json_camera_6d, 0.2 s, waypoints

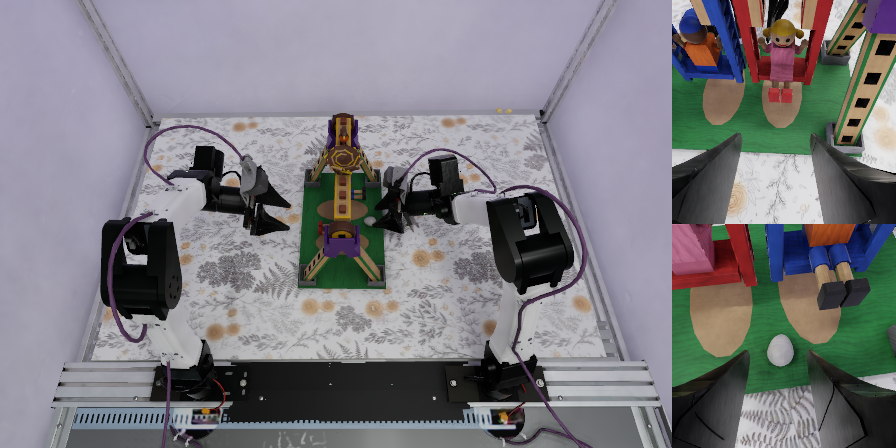R 101 -21 1046, -92 7 39, 14 -86 49, 45. L -112 -21 955, 97 10 22, 3 86 -50, 55. Camera 944, -1 -51 -86
{"right": {"position": [0.101, -0.021, 1.046], "rotation": [-0.368, -0.505, -0.781, 0.140, -0.860, 0.491], "gripper": 0.045}, "left": {"position": [-0.112, -0.021, 0.955], "rotation": [0.241, -0.496, -0.834, 0.030, 0.863, -0.504], "gripper": 0.055}}

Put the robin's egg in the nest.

{"right": {"position": [0.096, -0.016, 1.061], "rotation": [-0.369, -0.519, -0.771, 0.146, -0.851, 0.504], "gripper": 0.045}, "left": {"position": [-0.106, -0.011, 0.964], "rotation": [0.196, -0.495, -0.847, -0.003, 0.863, -0.505], "gripper": 0.055}}
